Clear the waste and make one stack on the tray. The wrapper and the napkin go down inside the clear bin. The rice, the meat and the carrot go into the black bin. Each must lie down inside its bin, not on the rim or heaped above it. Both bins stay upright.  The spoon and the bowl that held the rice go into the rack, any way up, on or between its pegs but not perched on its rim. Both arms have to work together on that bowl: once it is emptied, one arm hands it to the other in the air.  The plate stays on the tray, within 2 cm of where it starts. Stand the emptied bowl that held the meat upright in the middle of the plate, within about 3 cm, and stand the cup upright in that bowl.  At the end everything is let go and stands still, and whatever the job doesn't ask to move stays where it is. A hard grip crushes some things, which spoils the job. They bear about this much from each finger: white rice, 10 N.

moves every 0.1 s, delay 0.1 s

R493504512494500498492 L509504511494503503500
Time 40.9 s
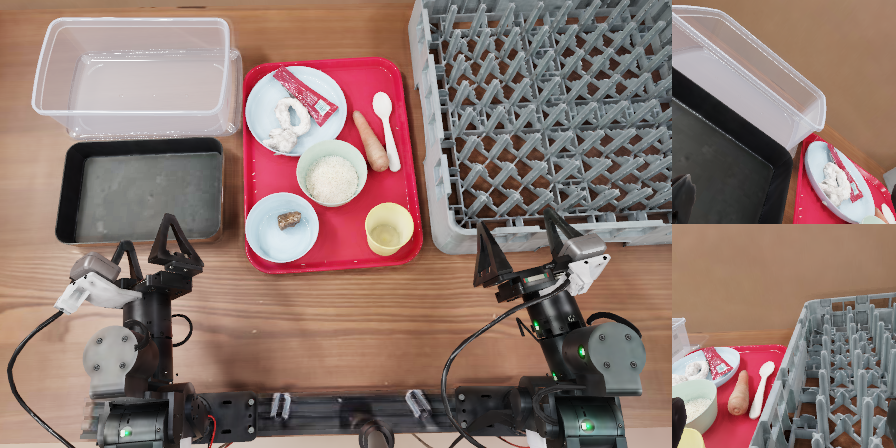C573 R556643297476502597596516524097 L434650296484509598580442518096

R485507524488501497492 L517509523488507505500
R482509532483502495489 L522513530483509508500
R486499535485505494492 L522505532484509510500
R489492537488507494489 L522495534487509511500
R487490538489507494492 L522494535488509511500
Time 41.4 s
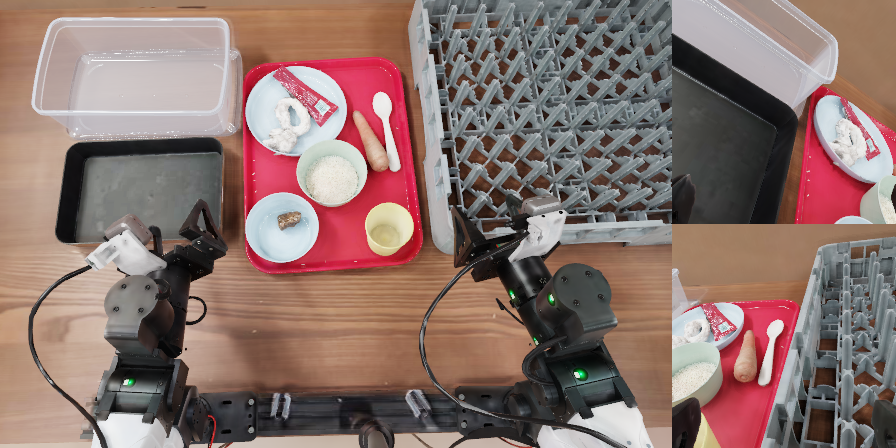C573 R547652306472528592596517524080 L442659304495532595585451521096

R486491538489506495488 L522494537489509511500
R485492538488506496492 L523494537489510511500
R484493538488506497489 L524495538489510510495
R481491539488505497492 L524496538488511510495
R480492540488505497488 L525497538488511510500
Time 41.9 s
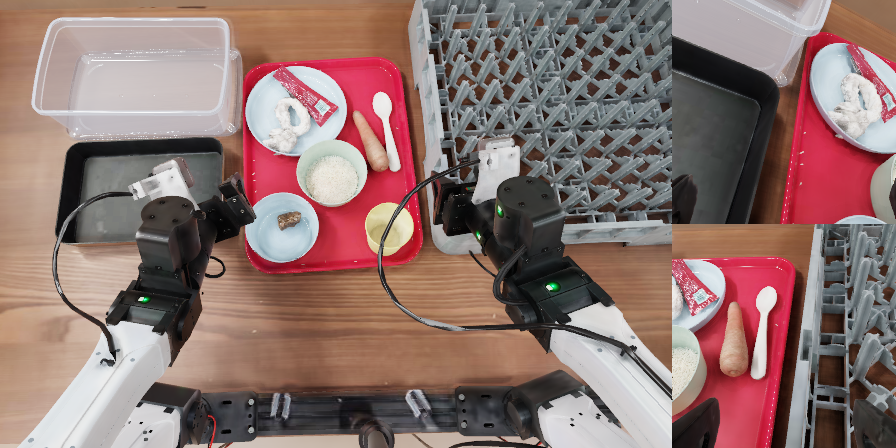C573 R540656320479554582598511517062 L451665317502555583592467520093

R480493540488504497492 L526497539488512510500
R479494540488504498488 L528498539488513509500
R478494540488504498492 L528499539488513509500
R477495541488504497488 L529499540488513508500
R476495541488504497492 L530499540488514507500
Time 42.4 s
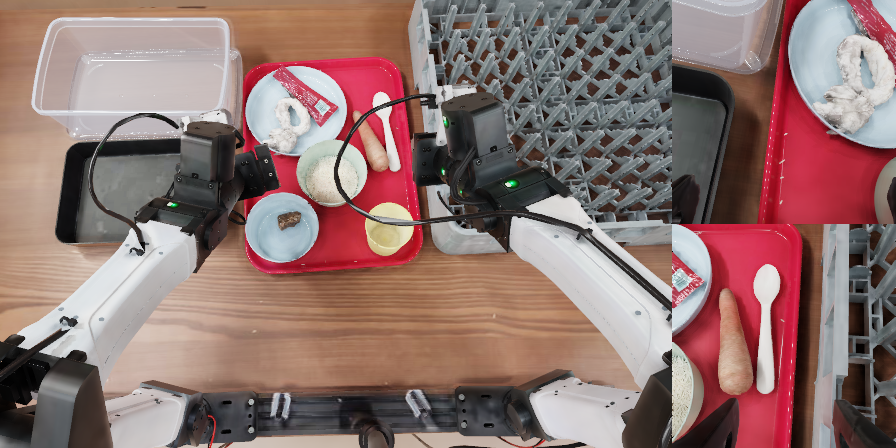C573 R532660334486575564599507513043 L460670330503576565598483514092

R476497541488503497488 L531500540488514507494
R476498542488503497492 L532501540488514506494
R479506538487503497492 L532502540488515506500
R480514533486503497495 L532502540487514506500
R485510522492503499500 L524498529493511503500
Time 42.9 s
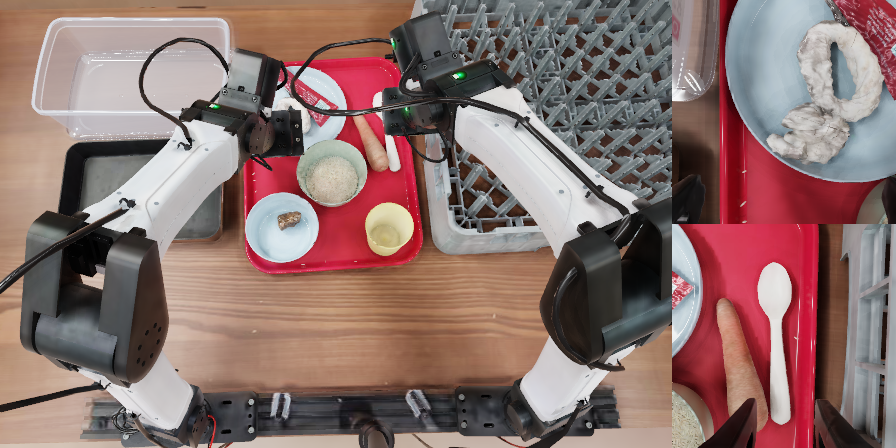C573 R524665348495591542600501509026 L470674344502590543600496503087

R489513516493502500500 L519504523496510502500
R492514510492502500500 L513509516495509502500
R492517511492501500500 L513514516495509502500
R494514508495501500500 L511511511496507501500
R495511507 L509503507499505500500
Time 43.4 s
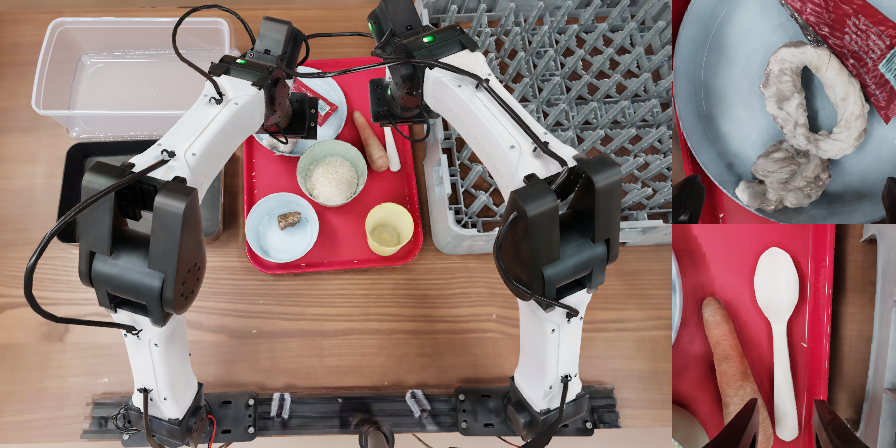C573 R522673351500596527600498508025 L474680350501595532600501494087

R495507507500501502500 L509496507501504499500
R495507507 L508494506502504499500
R495509508500501501500 L508495505502503499500
R495508508 L508496504501503499500
R496508508500502501500 L508496504501503499500
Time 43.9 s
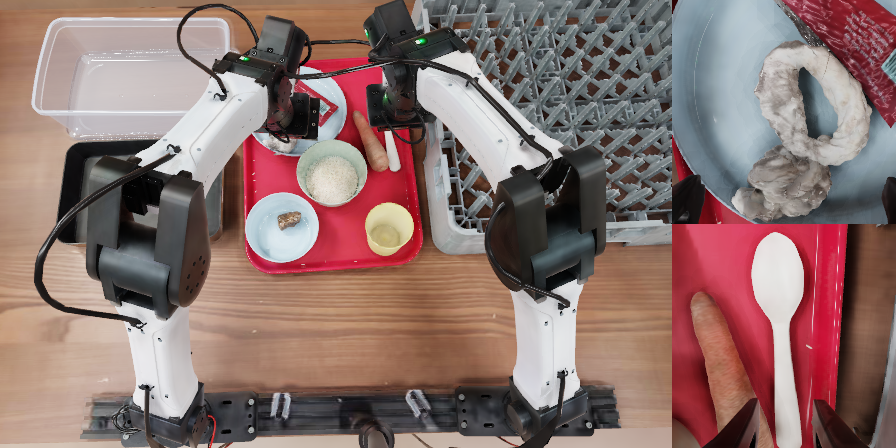C573 R522678351500597524600498508025 L474680351501595531600501493087

R496507508 L507496505501503499500
R496506508501501501500 L507496505501503499500
R496503507 L507496505501503499500
R496500508 L507497504501503499500
R496498508502501502500 L507497504501503499500
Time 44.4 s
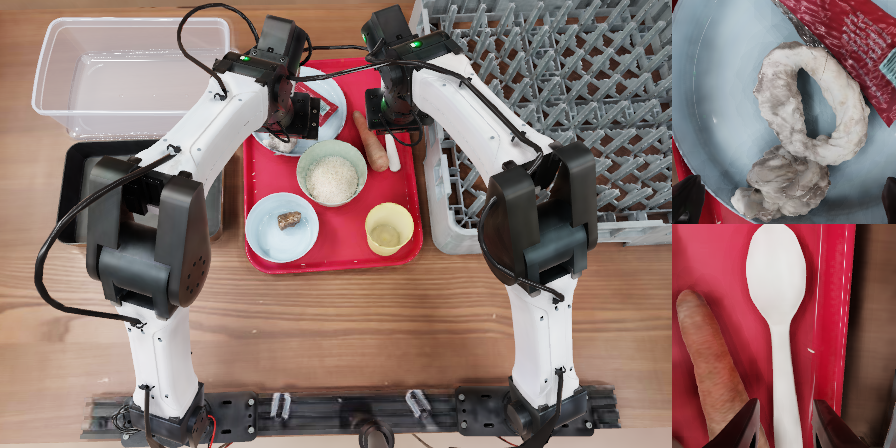C573 R522681351501598522600497508025 L474680351501595531600501492087

R496498508502501502500 L506498503
R496499508 L506498503
R496499507 L506498503
R496499507 L505499502
R496498507 L504499502
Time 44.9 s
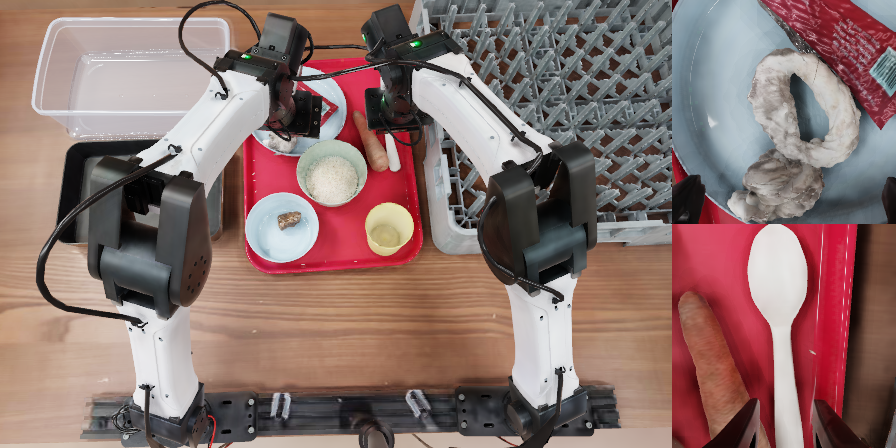C573 R521681352501598522600497508025 L475680352502595532600501491087

R497498507 L503500502
R497499507 L502500501
R496499507
R496498507
R496499507
R497499507
R497499507
R496499507
R497499507
R497499507
R497499507
R497498507
R497499507
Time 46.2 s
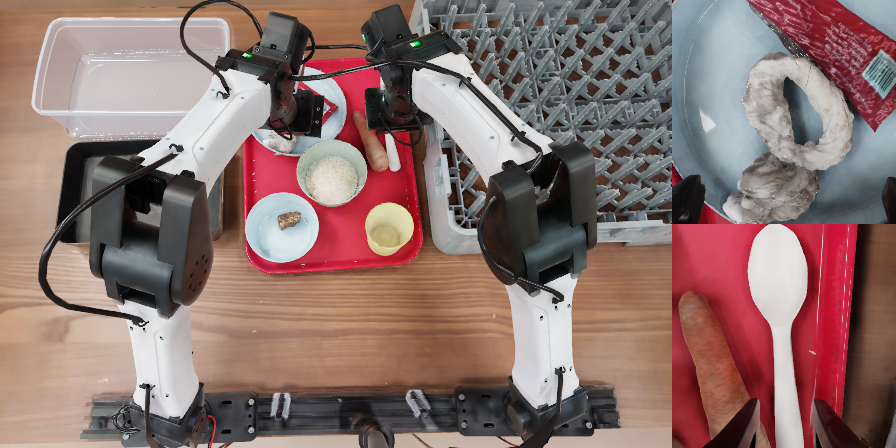C573 R521681352501598522600498508025 L476679352503595532599501490087

R497499506
R497499506
R497499506
R497499506
R497498506
R498498506
R498499504
R499500503
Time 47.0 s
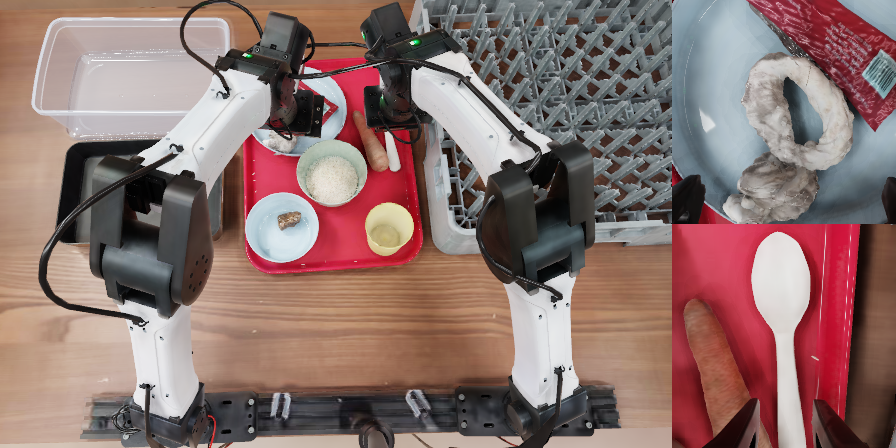C573 R521681353500597523600498508025 L476680352503595532599501490087

R499499503
R499500503
R499500503
R499500503 L503508502495500500504
R499500503 L506515503491501501500
R499500503 L506525505493501500500
R499499502 L504530504496500499500
R499499502 L502528502
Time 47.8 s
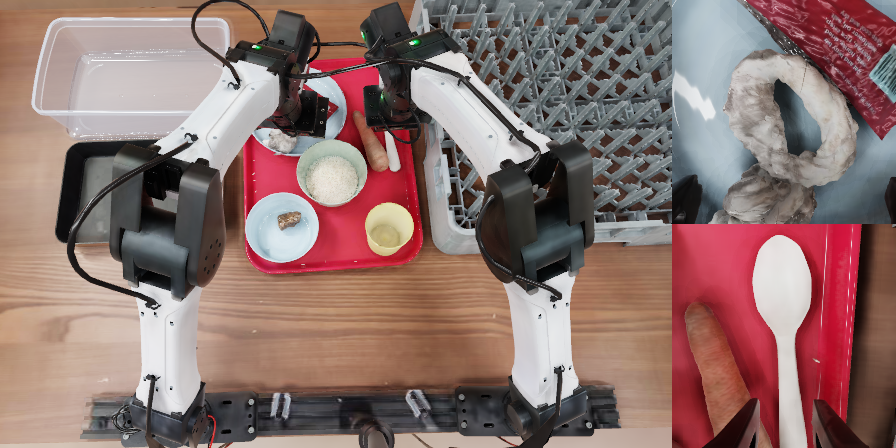C573 R521681353500597523600498508025 L477685353502597524599501489090

L501525503
L499519499
L497515494
L496512493498500501460
L497511493498500501460
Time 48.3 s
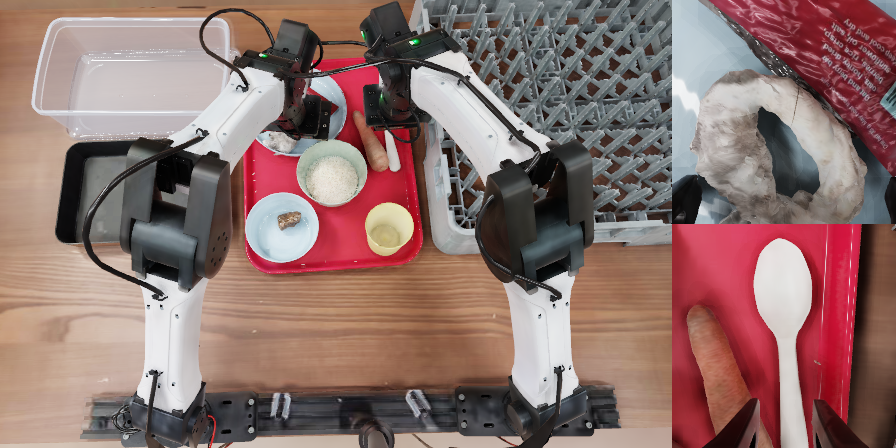C573 R520681353500597523600499507025 L478690355503597525599500489079

L497510493498500501460
L496511492497500501460
L497510492497500501460
L497510492497499501460
L497510492497499500460
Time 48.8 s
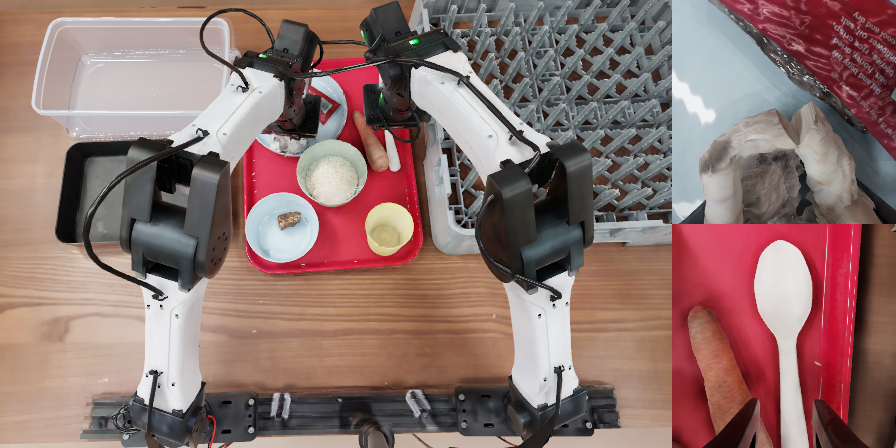C573 R520680353500597524600499507025 L478690356503597526599500489050

L497510494
L498511495
L498510496
L498510498
L499496500
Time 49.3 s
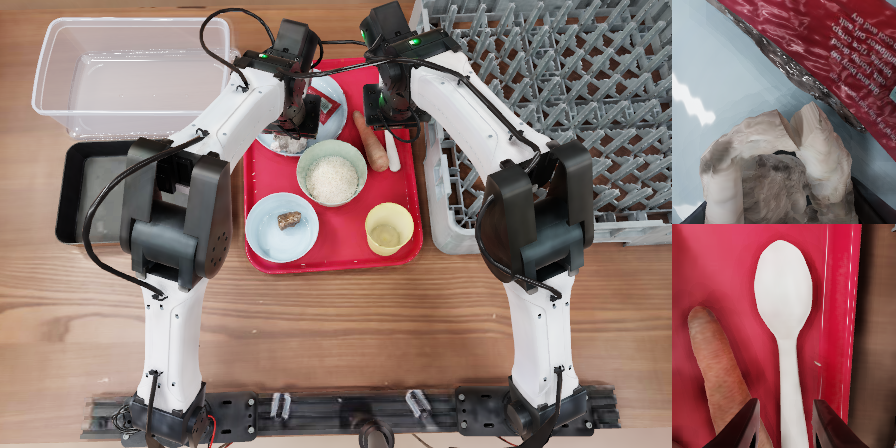C573 R520680353500597524600499507025 L479690356503597526599500489049

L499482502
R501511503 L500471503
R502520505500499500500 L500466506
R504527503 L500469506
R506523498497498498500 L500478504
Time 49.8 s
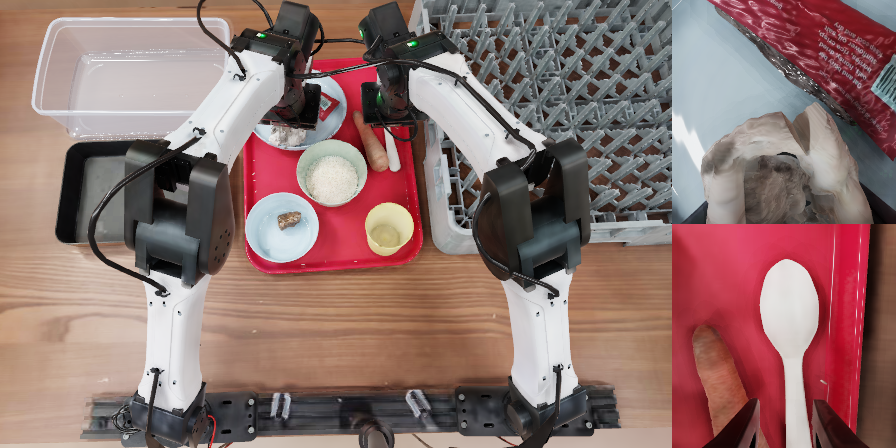C573 R519683356498596527600500507025 L479683356502598522599501489046

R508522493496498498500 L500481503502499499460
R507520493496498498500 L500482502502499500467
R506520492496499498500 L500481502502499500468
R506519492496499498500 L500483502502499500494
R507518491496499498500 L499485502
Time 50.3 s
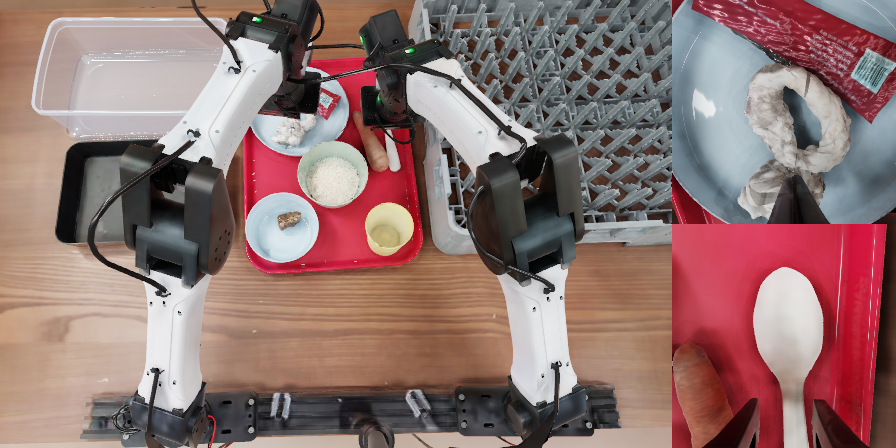C573 R519687358498596527600500507025 L479677356502597522599500488000

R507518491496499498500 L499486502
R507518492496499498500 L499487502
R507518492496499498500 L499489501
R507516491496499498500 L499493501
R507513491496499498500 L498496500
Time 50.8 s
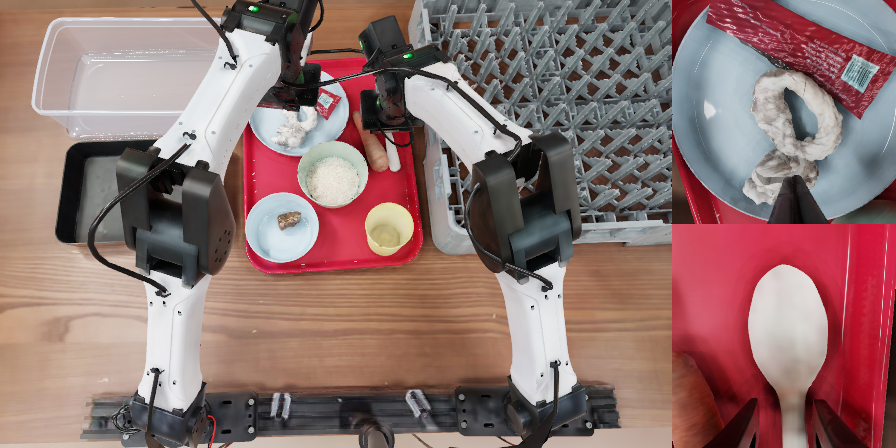C573 R519690358498596527600500507025 L479672357503597523599500488000

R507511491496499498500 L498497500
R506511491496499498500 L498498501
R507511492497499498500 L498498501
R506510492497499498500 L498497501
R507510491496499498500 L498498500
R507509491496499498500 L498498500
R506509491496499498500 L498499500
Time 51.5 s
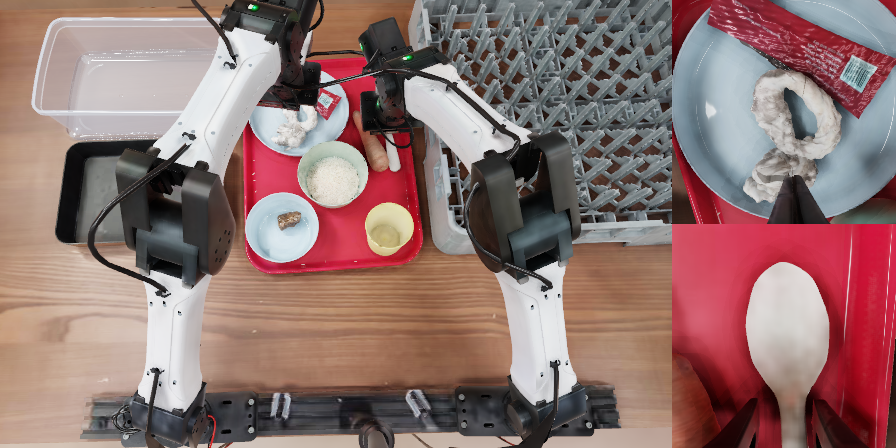C573 R520691358498596527600500507025 L479672357503597523599500488000

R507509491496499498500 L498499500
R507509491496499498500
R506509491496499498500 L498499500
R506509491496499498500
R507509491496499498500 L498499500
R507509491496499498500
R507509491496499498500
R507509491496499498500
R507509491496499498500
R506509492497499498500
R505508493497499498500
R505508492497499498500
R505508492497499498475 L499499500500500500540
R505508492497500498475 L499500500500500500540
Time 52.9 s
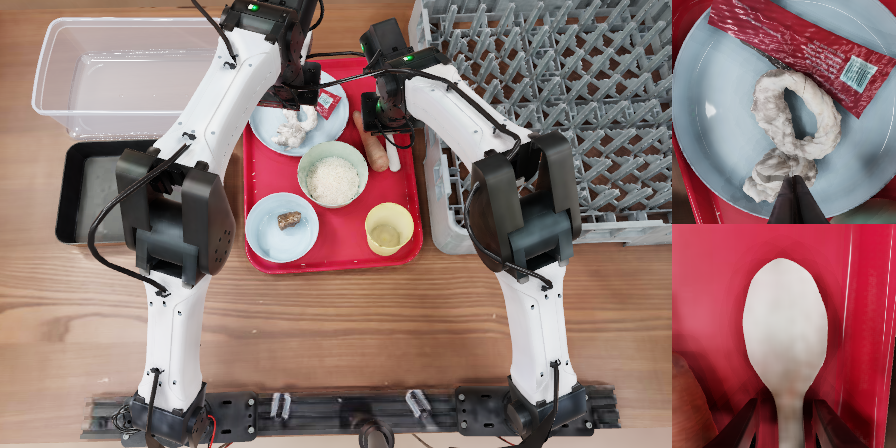C573 R520691358498596526600500508019 L479672357503597523599500489009

R504508492497500499488 L499499500500500500540
R503508492497500499489 L499499500500500500531
R503508492497500499489 L499503497501507500521
R504508492497500498490 L499507494501514500506
R504494492497500498490 L498508491500520500500
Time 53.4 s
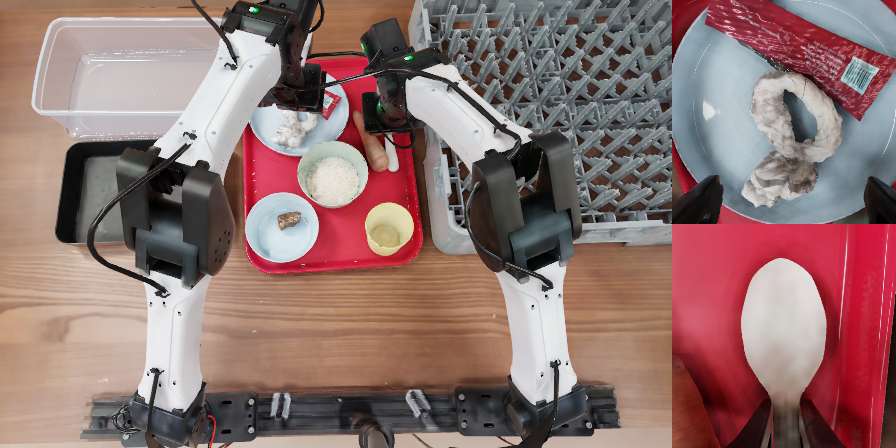C573 R520691358498596526600500508012 L479674356503597523599501487069

R504480492497500499490 L499500492502523499500
R502466495 L500494493504525497500
R500453501 L499494493504526497500
R497443508505501502490 L498495496503519498500
R496438510507501502490 L497497499502512498500
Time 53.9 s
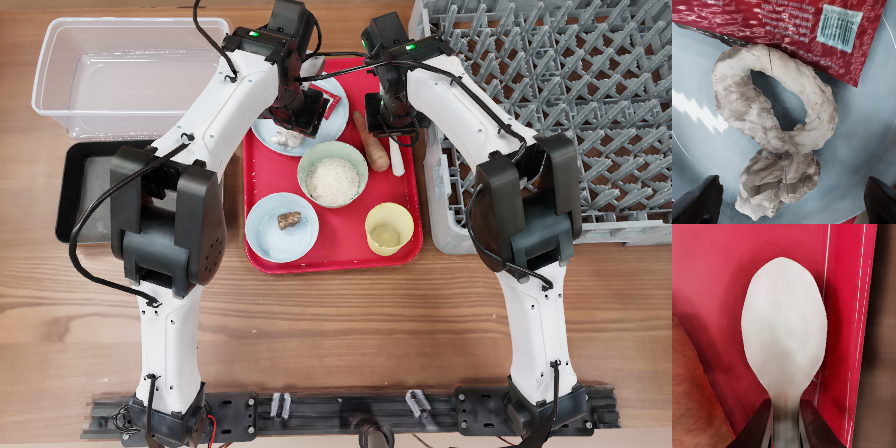C573 R522686353502598518600497508012 L480680352508597521592501462069

R499437509507501502490 L498506502502507498500
R500437507507501503490 L498514503502504498500
R507440505508502503490 L497521502501503498500
R513443503509502503490 L497526501
R523446499507502502490 L497528501
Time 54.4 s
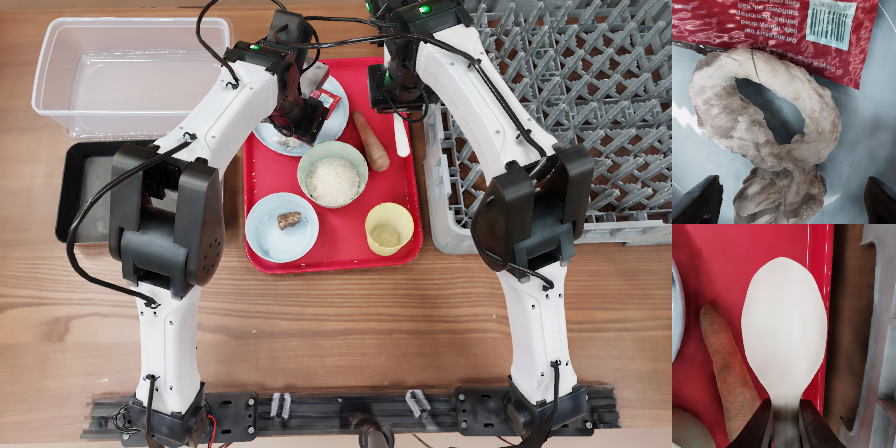C573 R523671354501598519600497507012 L480685353510597524590501456069

R528443498507501502490 L496531499
R533447497507500502490 L496527497497501499500
R535454496507500502490 L495521496496501500500
R537462491506499502490 L496515496496501499500
R538471487504499501490 L496513497497501499500
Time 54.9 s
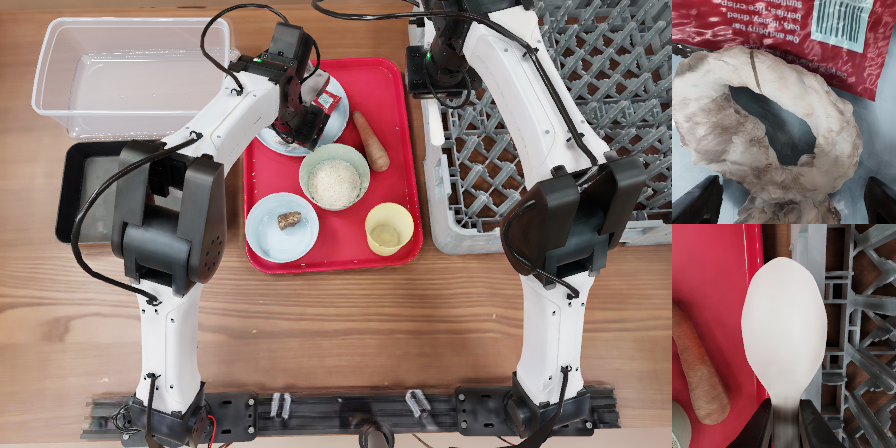C573 R536659354502598521600498503012 L480690354511596525590501456069

R538476488504498501490 L496513497497501499500
R537477489505498501490 L496513497497501499500
R524478492505497501490 L496513497497501499500
R520478492505497501490 L496513497497501499500
R517479492505497501490 L497511497497502500500
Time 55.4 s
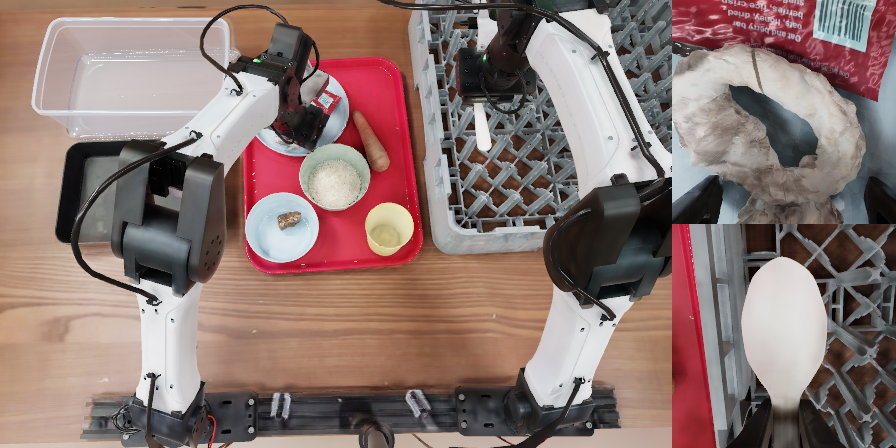C573 R552656350502598521600498501012 L480690354511596525590501456069

R519480492505498501490 L497510498497502500500
R516479494505499501490 L497510498497502500500
R509485495505498501490 L497510498
R503490496505498501490 L497510498
R501493496504498500490 L497510498
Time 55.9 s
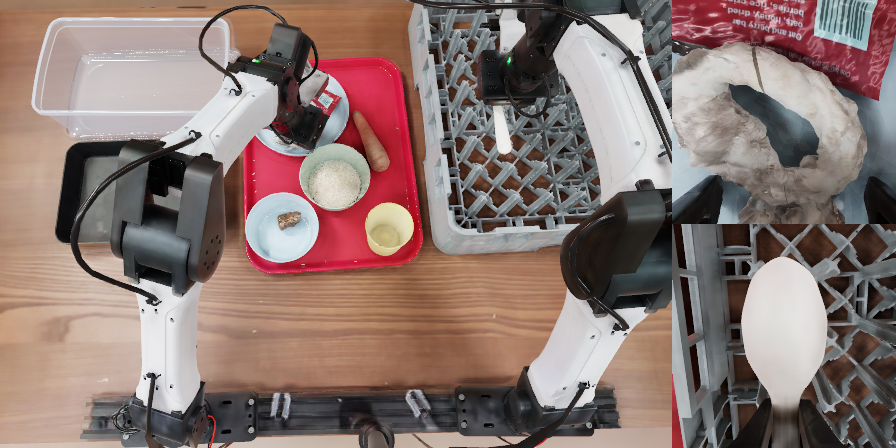C573 R558656348501598522600499502012 L480690354512596525590500456069

R502493496504499500490 L497510498
R502491497505499500490 L497510498
R503491496505499500490 L497510498
R503490496505500501490 L497510498
R502487497504500501490 L497510498
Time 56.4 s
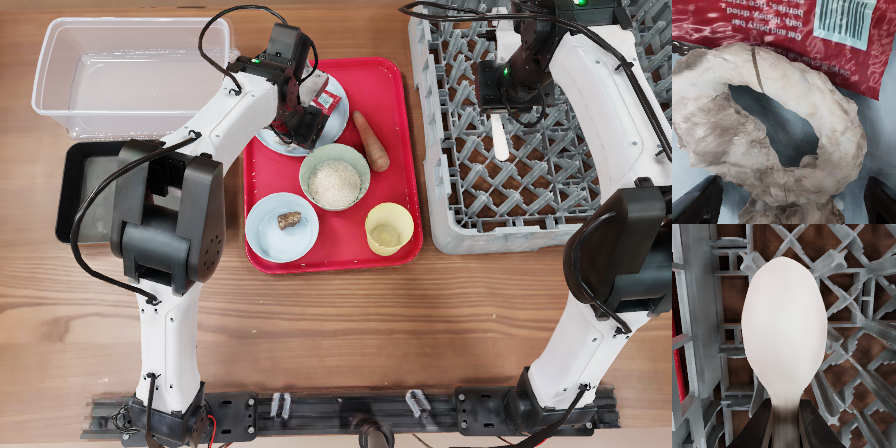C573 R559660348501598521600499502012 L480690354512596525589500455069

R501484498504500501490 L497510498
R500483498505499500490 L498510498
R500483498505499500490 L498510498
R500483498505499500490 L497510498
R500482499505499500490 L497510498
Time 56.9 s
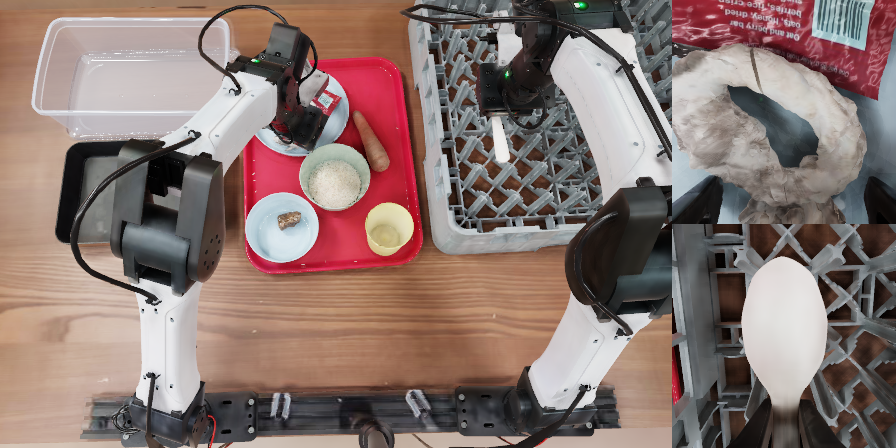C573 R559661348501598521600499502012 L480690354512596525589500454069

R500482499505499500490 L497510498
R500482499505499500490 L497510498
R500482499505500500490 L498510498
R500482499505500500490 L497510498
R500485499504500500490 L497510498
R500489499503500500490 L498510498
R500490499 L498510498
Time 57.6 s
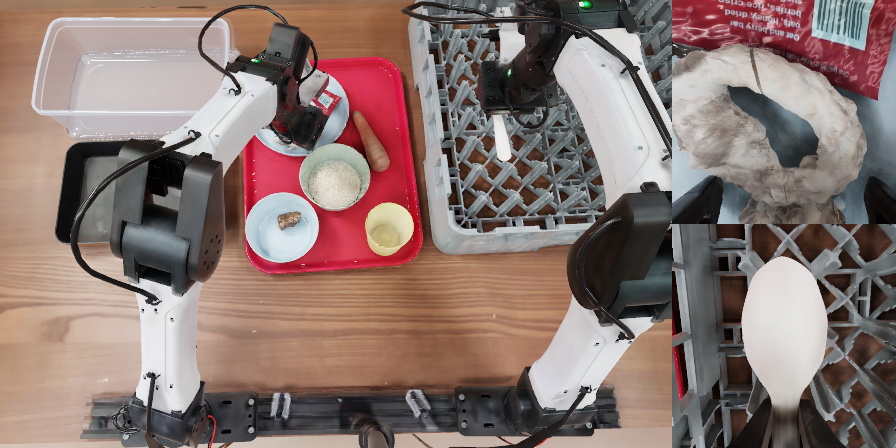C573 R559659348501597523600499503012 L480690354512596525589500454069

R500490499 L497510498
R500490499 L498509498
R500490499 L498510498
R500490499 L497510498
R500491499 L497510498
R500494499 L497510498
R500498499 L497510498
L497510498
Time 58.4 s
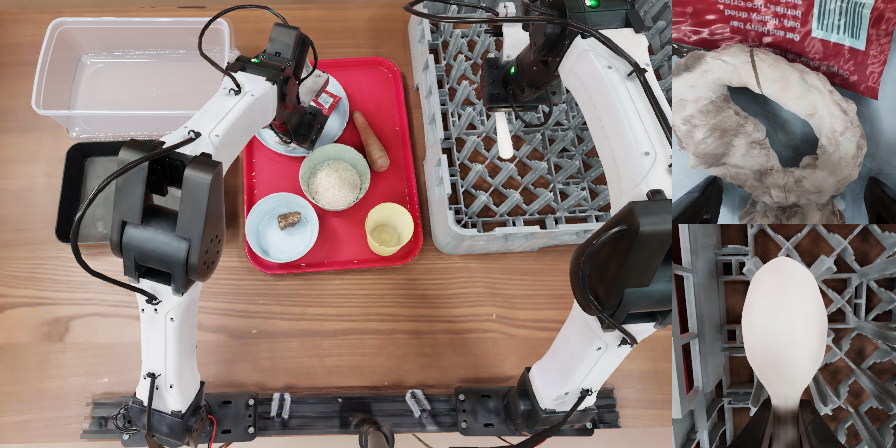C573 R559657348500597525600499503012 L480690354512596525589500454069

L498510498
L497510498
L497510498
L498510498
L498510498
L497510498498500501460
L497510498498500501460
L499510497497500500460
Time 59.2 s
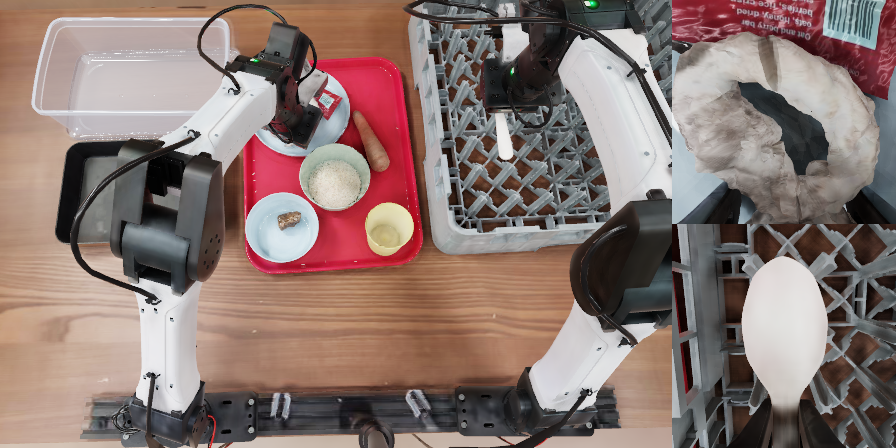C573 R559657347500597525600499503012 L480690354512596525589501454048

L500510496497500500460
L500510496497500500460
L500510496497500500460
R501514501493499500490 L501510498
R503528501487498500490 L502510499497500500472
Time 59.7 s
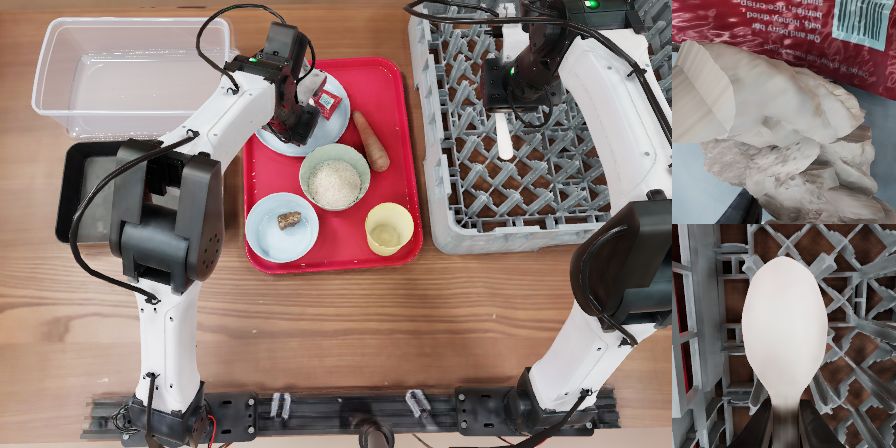C573 R559657347500597525600499503012 L479690354512596525589501455030

R503538504484498499490 L503509500498500500472
R503546506483498500490 L503510501498500500472
R502544504486499500490 L503495502
R502537504489499500490 L503481503
R501530503493500500490 L504469505
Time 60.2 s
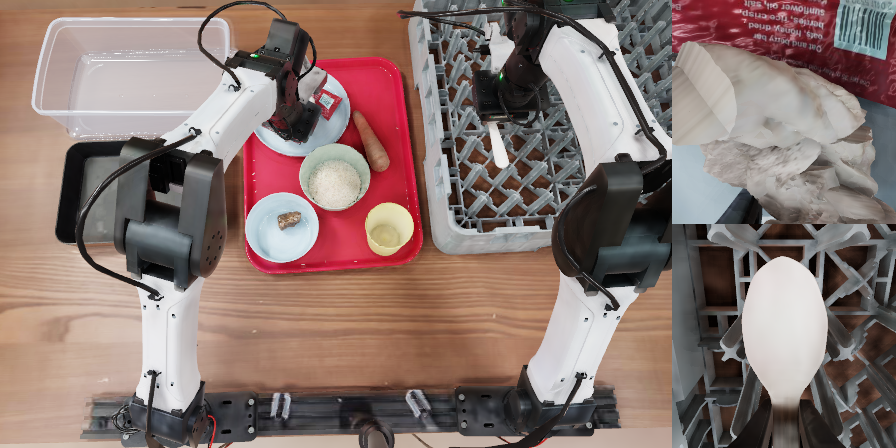C573 R560669347501600507600498505012 L479690354511597522589500455030

R501527504495500500490 L505461509503500498490
R501525503496500501490 L506457512506500497490
R501524501495500500490 L505466510505500498490
R501525498495500500490 L505468508505500498490
R502527497494500500490 L504469508505499498490
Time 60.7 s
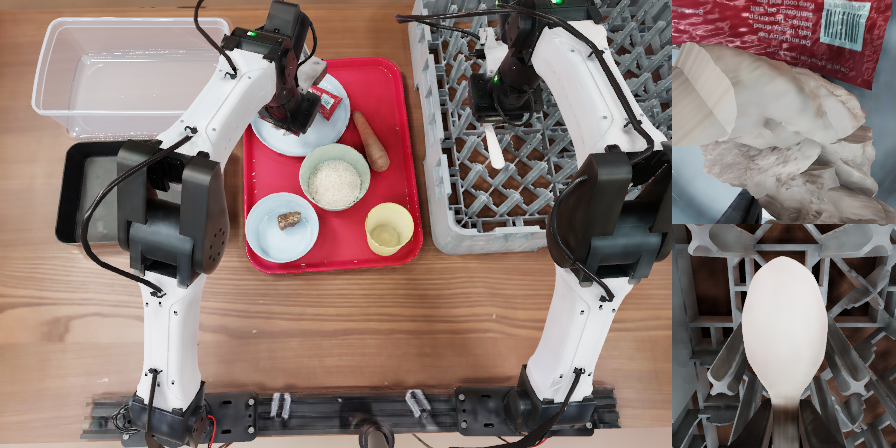C573 R560672348501600506600498505012 L479683354510598518589499454030

R502526497494500500490 L504470508505499498490
R502525497495500500490 L504471508505499498490
R502525497495500500490 L504472508505500498490
R502525496494500500490 L504474507505500498490
R502523497495500500490 L504475507505499498490
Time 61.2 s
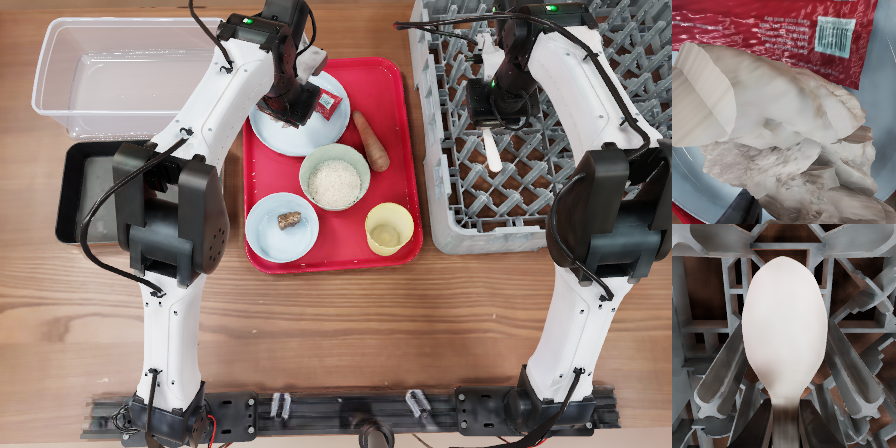C573 R560675348501600506600498505012 L479678355511598518589499454030

R502524497495500500490 L504475506505499499490
R502523496494500500490 L504477506505499499490
R502520496494500500490 L503480506505499499490
R502519497495500500490 L502483505504499499490
R502519497494500500490 L502483505504499499490
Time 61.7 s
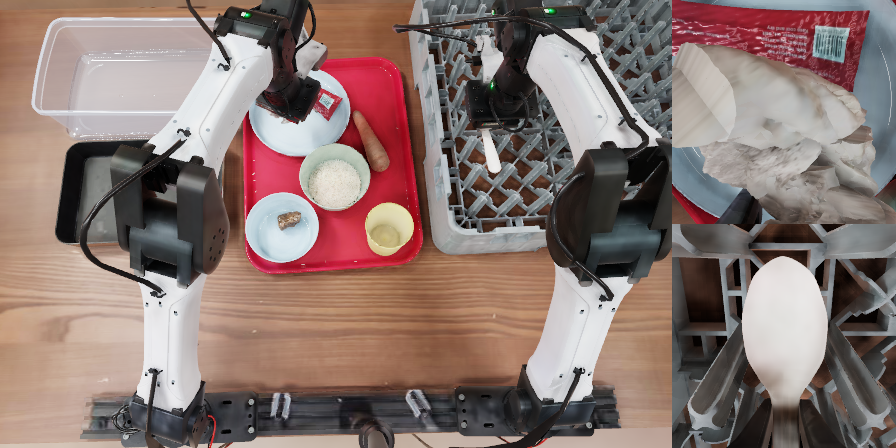C573 R560676348501600506600498505012 L479676355511598519589499454030

R502519497494500500490 L502483506504499499490
R502519497495500500490 L502483506505499499490
R502518497495500500490 L502484506504499499490
R502518497495500500490 L502486505504499499490
R502518497495500500490 L503485505504499499490
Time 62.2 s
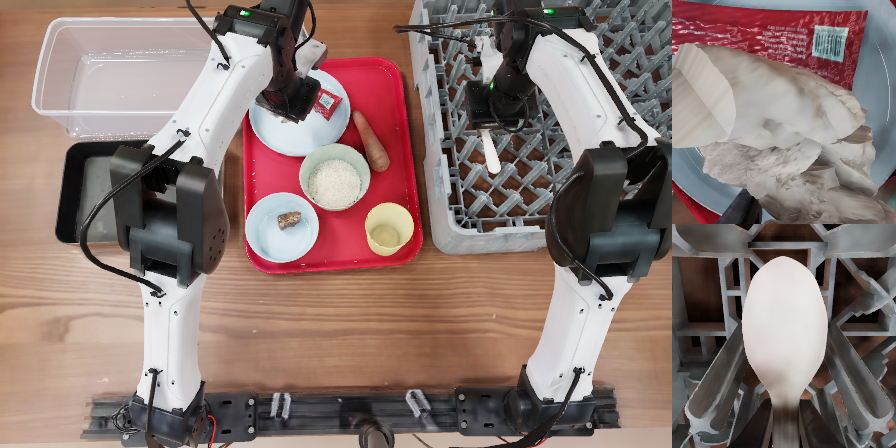C573 R560677348501600506600498505012 L479675355511598519589499454030

R502518497495500500490 L503486505504499499490
R502518497495500500490 L502486505504499499490
R502518497495500500490 L502486505504499499490
R501515497496500500490 L502486505504499499490
R501509498 L502486505504499499490
R500504499 L502486505504499499490
R500503499 L502486505504499499490
